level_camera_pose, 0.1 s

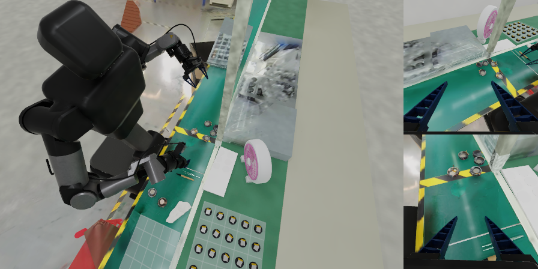R -103 912 381, 38 76 52, 81 0 -58, 65. L -6 730 802, 59 59 -55, -68 0 -73, 101. Camera 962, 0 86 51, 100 0 0
R474728345538576552581500442065 L498682451559559445432500427101

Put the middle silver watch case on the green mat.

R485728358539574555582500442066
